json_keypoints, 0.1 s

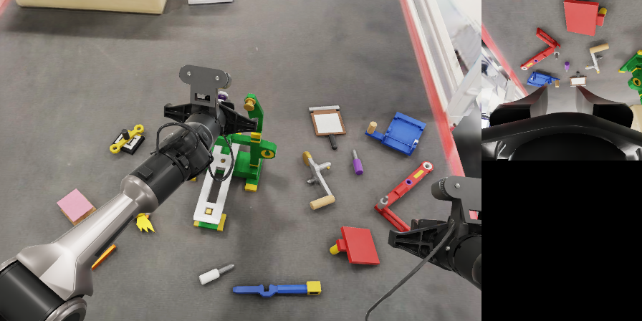R 278 -313 229, 60 0 -80, 3 100 2, 32. L 529 20 231, 86 -17 -49, 20 98 1, 22. Camera 22 -23 795, 56 0 -83, 1 -100 0
{"right": {"points": [205.5, -312.1, 325.1, 276.9, -338.8, 228.8, 278.6, -286.3, 229.9]}, "left": {"points": [426.2, 40.6, 289.7, 533.0, 40.7, 231.2, 524.6, -0.4, 230.7]}}

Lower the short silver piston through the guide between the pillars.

{"right": {"points": [205.6, -312.2, 325.2, 277.0, -338.9, 228.8, 278.8, -286.2, 230.0]}, "left": {"points": [428.2, 41.7, 284.0, 533.0, 32.7, 225.3, 529.1, 13.0, 224.8]}}
